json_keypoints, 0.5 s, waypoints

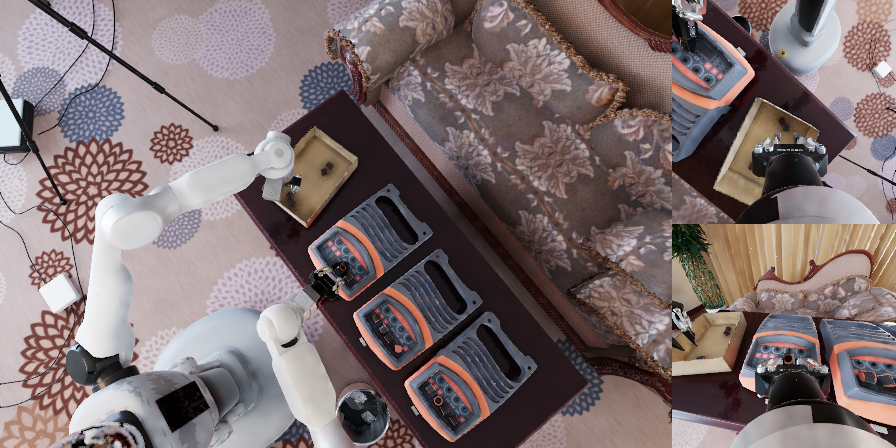R 605 88 92, 77 17 -61, 21 -98 -1, 21. L 591 369 77, 0 0 -100, -71 70 -1, 30. Camera 500 -24 1447, 11 16 -98, 84 -55 0
{"right": {"points": [512.7, 67.1, 165.5, 600.9, 107.9, 92.0, 609.6, 67.7, 91.8]}, "left": {"points": [590.2, 369.5, 197.0, 572.9, 386.5, 76.9, 608.7, 351.4, 77.2]}}

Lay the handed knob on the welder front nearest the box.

{"right": {"points": [512.0, 68.6, 165.2, 598.9, 116.1, 91.8, 610.6, 61.2, 91.5]}, "left": {"points": [590.0, 368.8, 171.0, 572.2, 387.0, 50.9, 608.9, 351.0, 51.0]}}
